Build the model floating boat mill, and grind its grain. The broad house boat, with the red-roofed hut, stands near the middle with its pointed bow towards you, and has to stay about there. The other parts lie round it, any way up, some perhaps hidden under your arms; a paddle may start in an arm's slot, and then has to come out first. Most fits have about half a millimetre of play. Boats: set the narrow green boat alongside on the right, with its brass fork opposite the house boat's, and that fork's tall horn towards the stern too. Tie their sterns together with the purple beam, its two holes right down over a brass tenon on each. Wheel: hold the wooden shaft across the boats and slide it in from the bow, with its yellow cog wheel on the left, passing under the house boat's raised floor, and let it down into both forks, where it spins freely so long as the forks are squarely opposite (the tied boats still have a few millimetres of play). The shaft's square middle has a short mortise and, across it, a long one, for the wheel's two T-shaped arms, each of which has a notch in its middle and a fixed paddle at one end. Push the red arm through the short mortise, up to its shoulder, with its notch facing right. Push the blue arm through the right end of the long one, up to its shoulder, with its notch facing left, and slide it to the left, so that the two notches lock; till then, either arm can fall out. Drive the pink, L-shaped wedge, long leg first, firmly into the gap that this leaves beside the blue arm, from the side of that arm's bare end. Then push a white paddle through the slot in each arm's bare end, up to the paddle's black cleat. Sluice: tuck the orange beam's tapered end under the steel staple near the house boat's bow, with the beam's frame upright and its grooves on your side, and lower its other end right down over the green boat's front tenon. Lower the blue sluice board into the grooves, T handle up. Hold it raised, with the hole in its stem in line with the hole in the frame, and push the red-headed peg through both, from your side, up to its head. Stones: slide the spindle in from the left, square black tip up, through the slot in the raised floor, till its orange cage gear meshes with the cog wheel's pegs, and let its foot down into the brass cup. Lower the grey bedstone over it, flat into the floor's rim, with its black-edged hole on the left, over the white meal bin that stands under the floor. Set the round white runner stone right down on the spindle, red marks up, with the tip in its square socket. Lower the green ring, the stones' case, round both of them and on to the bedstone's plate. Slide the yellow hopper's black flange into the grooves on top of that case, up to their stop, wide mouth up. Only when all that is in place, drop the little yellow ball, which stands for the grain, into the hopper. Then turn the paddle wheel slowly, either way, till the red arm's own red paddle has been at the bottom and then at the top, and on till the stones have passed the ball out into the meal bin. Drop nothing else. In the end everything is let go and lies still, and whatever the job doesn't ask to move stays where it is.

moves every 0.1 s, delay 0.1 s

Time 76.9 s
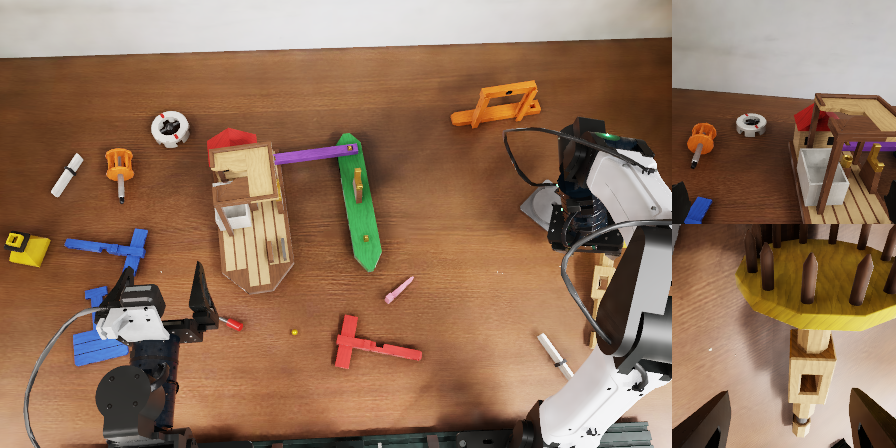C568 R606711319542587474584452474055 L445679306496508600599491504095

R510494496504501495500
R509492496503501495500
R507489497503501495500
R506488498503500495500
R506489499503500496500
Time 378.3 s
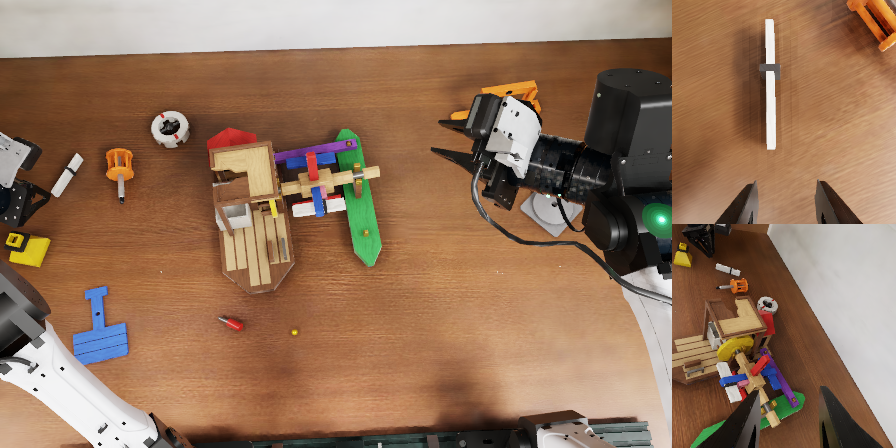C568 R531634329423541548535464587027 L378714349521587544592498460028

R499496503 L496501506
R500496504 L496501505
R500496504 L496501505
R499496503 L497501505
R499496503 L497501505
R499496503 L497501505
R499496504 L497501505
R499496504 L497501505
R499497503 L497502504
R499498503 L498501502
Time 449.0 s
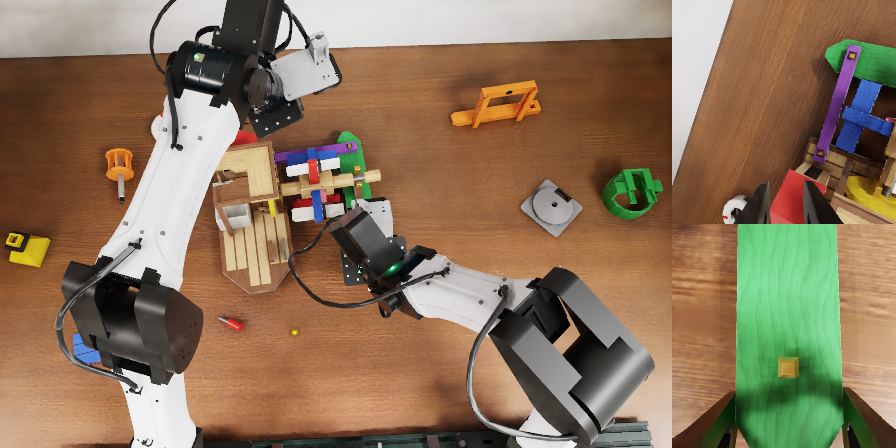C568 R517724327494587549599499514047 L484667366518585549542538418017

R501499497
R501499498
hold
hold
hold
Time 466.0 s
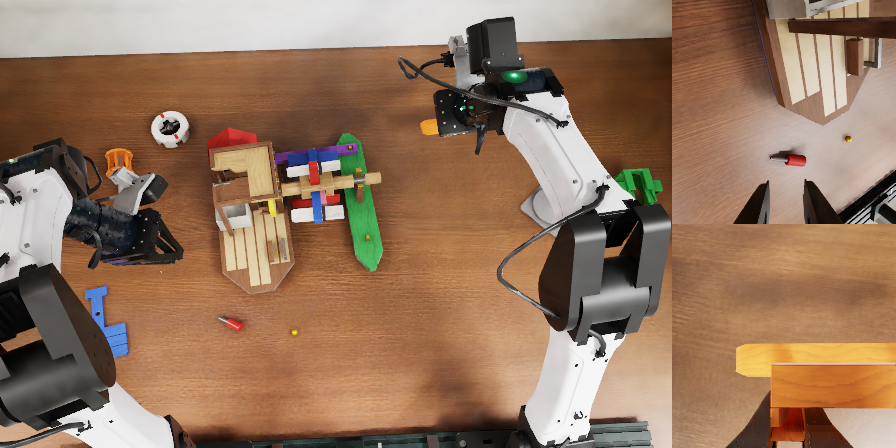C568 R550696375491590542598501518011 L443700317554584499584446494017

R491478467501504498490
R487478459500503498490
R491479470502503499490
R493479470502503499490
R496483465501504498490
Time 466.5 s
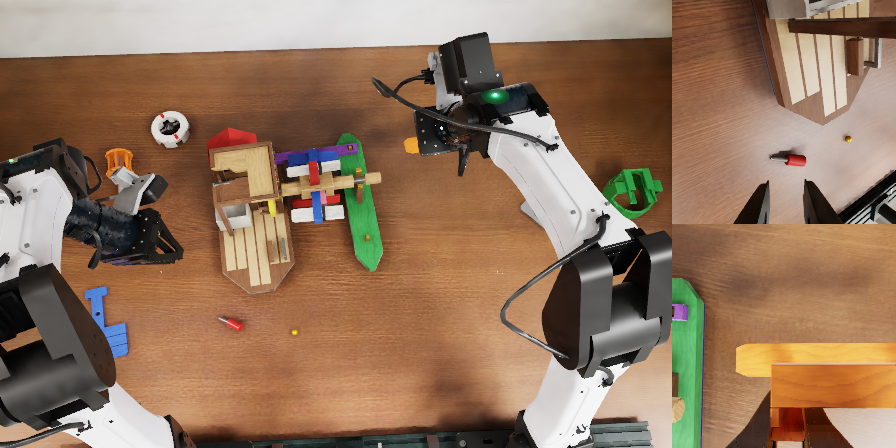C568 R542691363492591541599501517011 L443700317554584499584446494017

R492484457500503497490
R495484468502503498490
R498484468502503498490
R501487463502504498490
R498488455501503497490
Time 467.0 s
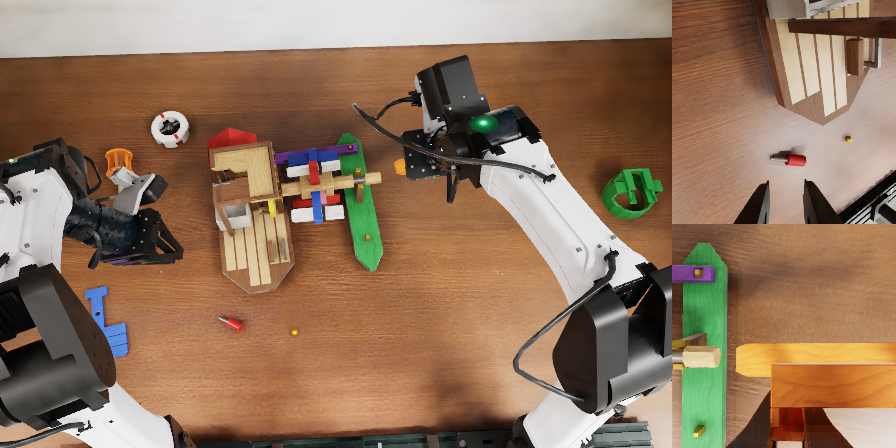C568 R537688350494592539599499517011 L443700317554584499584446494017

R500488467502503498490
R502489467502503498490
R505493462502504498490
R504494453501503497490
R505492467502503498490
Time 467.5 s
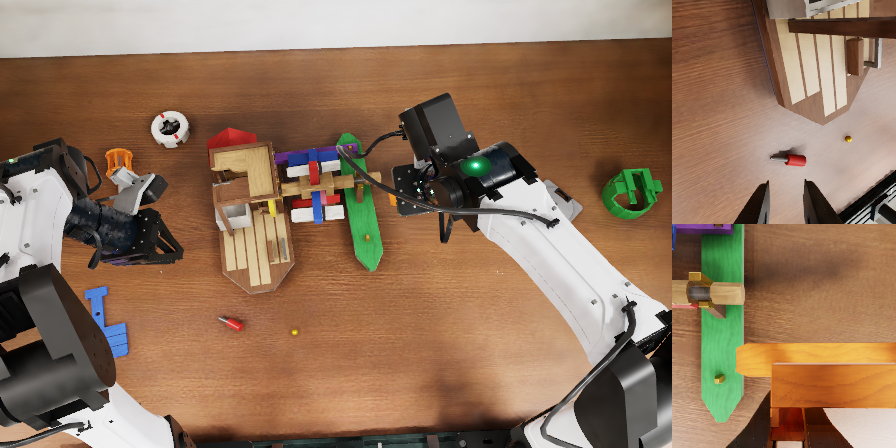C568 R534686334496592539598497517011 L443700317554584499584446494017

R508494468503504498490
R511499463502504497490
R511500454502503497490
R510497468503503498490
R513499469503504498490
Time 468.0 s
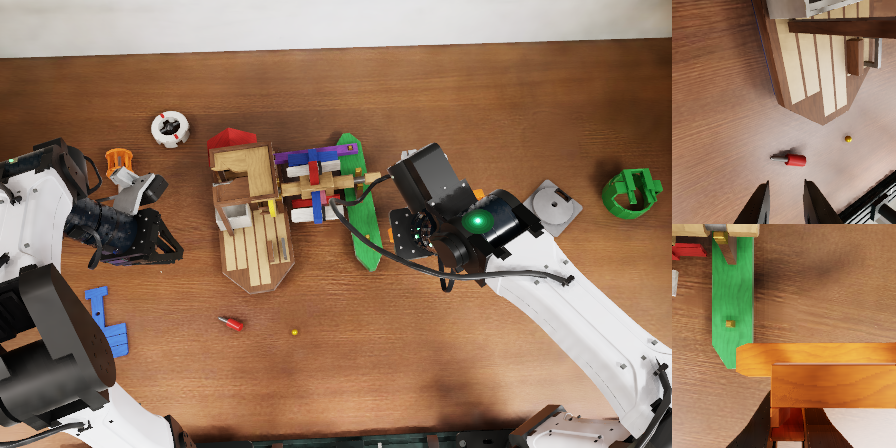C568 R533685320497592540598496517011 L443700317554584499584446494017

R515504465503504497490
R516507458503503496490
R511506466504503496490
R507508474505504496490
R494509493505504496490
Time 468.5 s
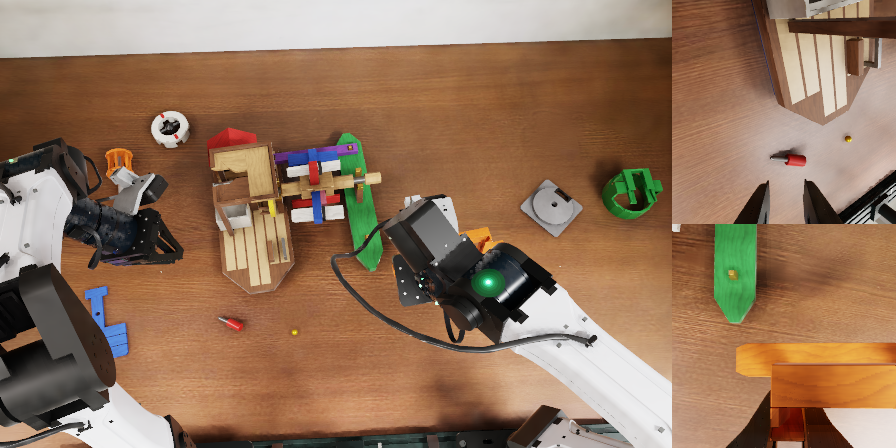C568 R534687308499591541598493518011 L443700317554584499584446494017

R485509508505505496490
R482507517505505497490
R477504522505504498490
R472498525507503500490
R468499527507502500490
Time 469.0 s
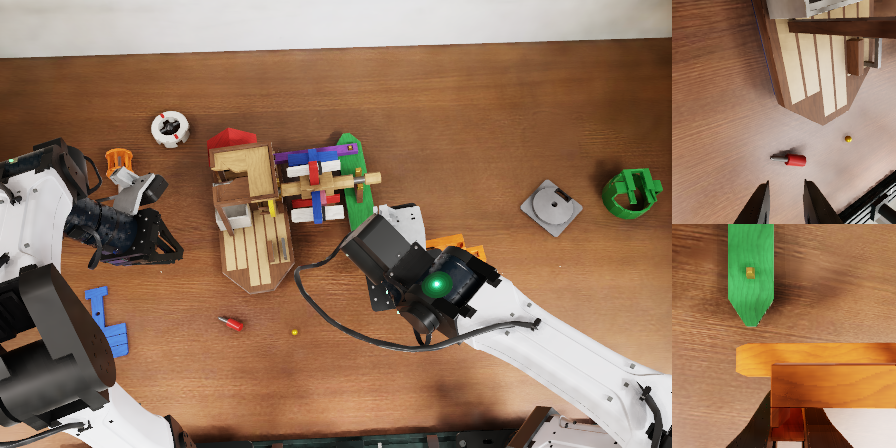C568 R524694311503590543598489516011 L443700317554584499584446494017

R481498519506502499490
R480501518506502499490
R476502519506502500490
R468507523506502500490
R481503516505502499490
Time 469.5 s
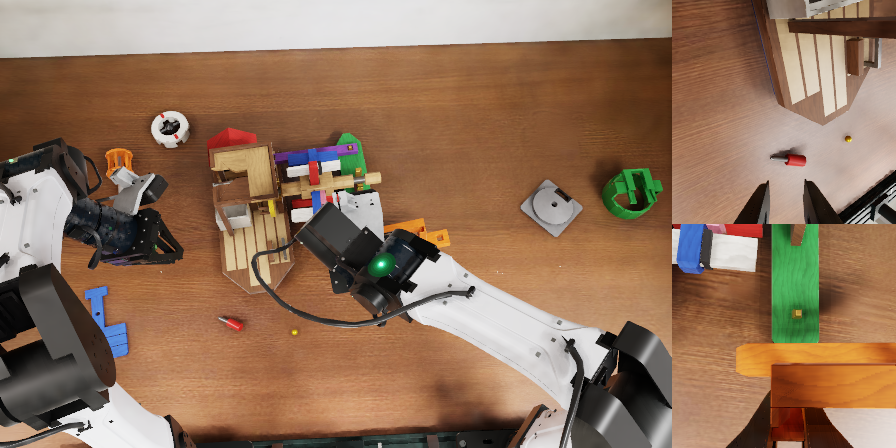C568 R513698317504589545598488516011 L443700317554584499584446494017

R482503514505502499490
R481500513506502500490
R478502514506502500490
R482503511505502500490
R490498510505502500490
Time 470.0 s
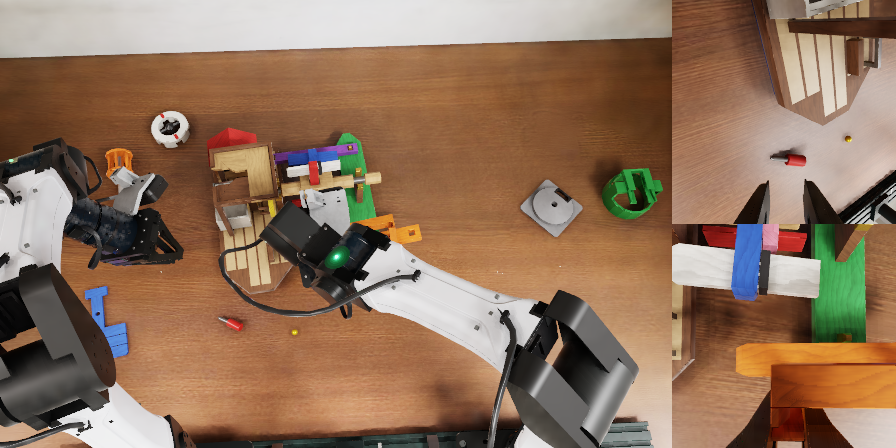C568 R503703320505589546598486516011 L443700317554584499584446494017

R491495508505502500490
R491494507505502500490
R490495506504502500490
R492496505504502500490
R494495505504502500490
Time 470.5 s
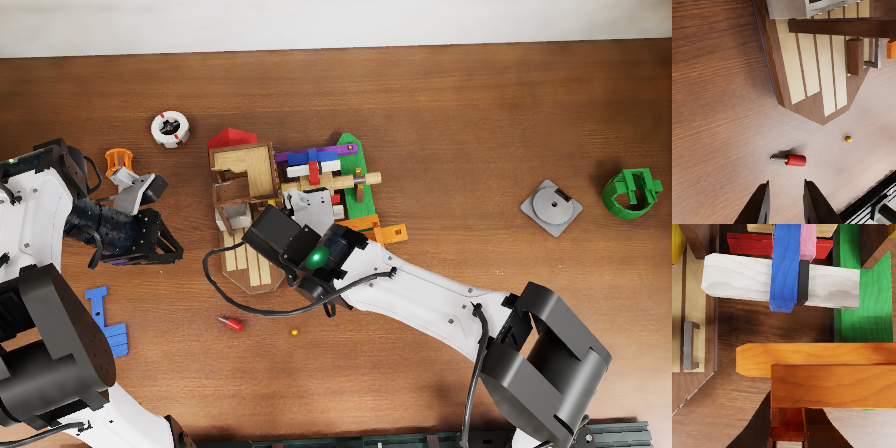C568 R498705321505588547598486515011 L443700317554584499584446494017

R494495505504502500490
R493496505503501500490
R496496505503501499490
R499495504503501499490
R501495503503501499490
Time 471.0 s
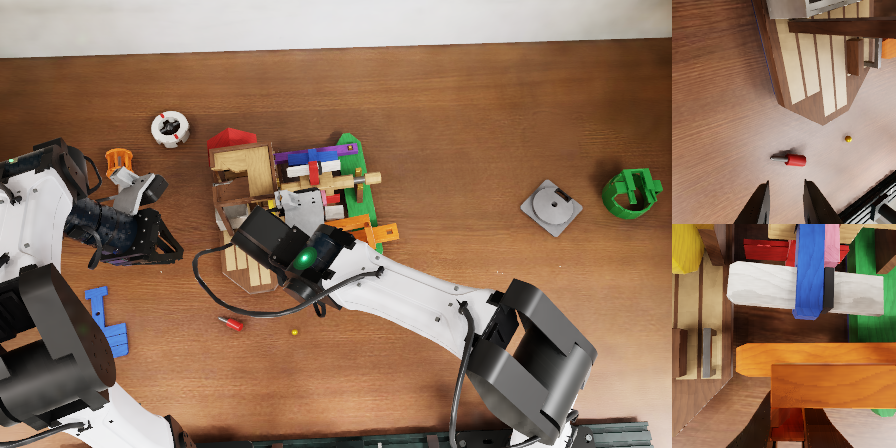C568 R495705322505588548598487515011 L443700317554584499584446494017

R502495503503501499490
R502495504503502499490
R502495504503502499490
R502494504503501499490
R503495504
R503494504
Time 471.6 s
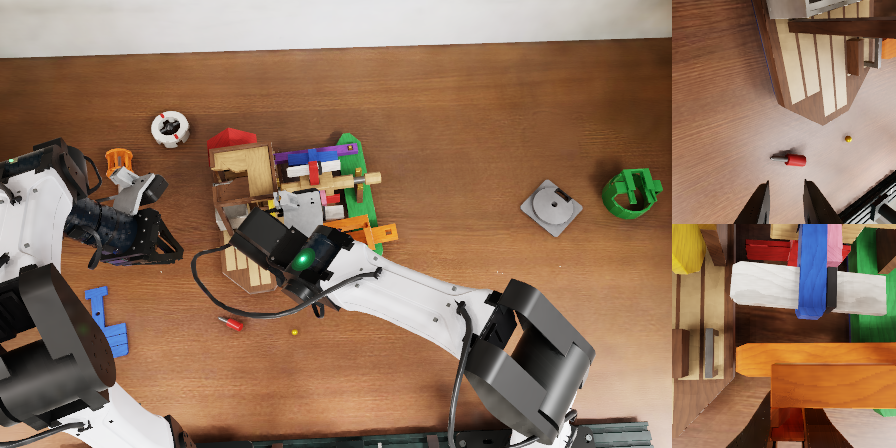C568 R495705322505587548598487514011 L443700317554584499584446494017

R503494504
R503494504
R503494504
R503494504
R502495504
R502495503
R501495502
R501496502
R501496502
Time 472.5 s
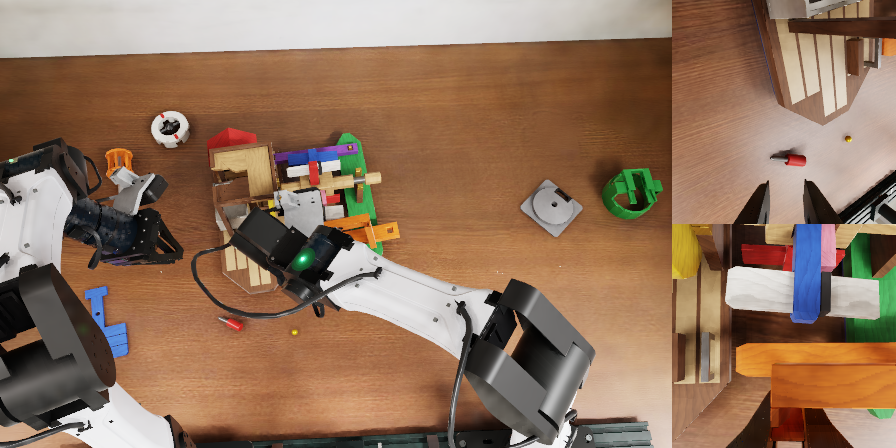C568 R495705322506587550598485514011 L443700317554584499584446494017

R501496501
R500496501
R501496501
R500496501
R500496501
R500496501
R500496501
R500496501
R497497501
R494499500
R492501499500500501490
R492504498
R492506498499500501490
R493506498
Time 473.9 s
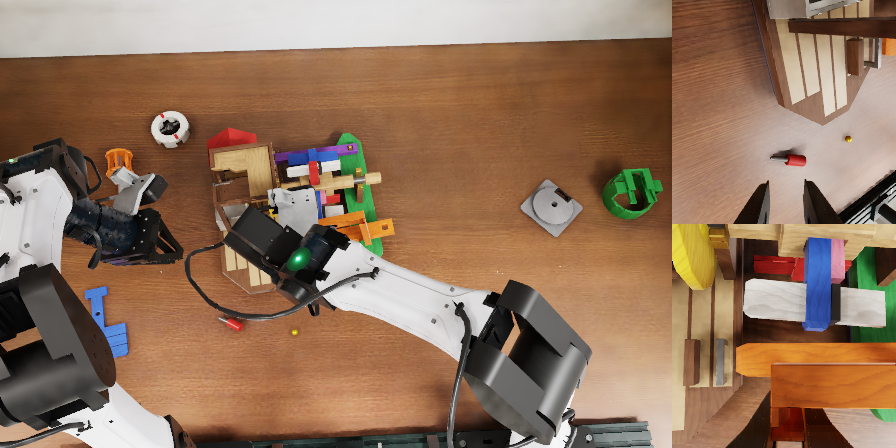C568 R493704323505586551598486514011 L443700317554584499584446494017

R495505498
R496504499
R498504499
R498504499
R498505499
R498505499
R498505499
R498505499
R498505499
R498504499
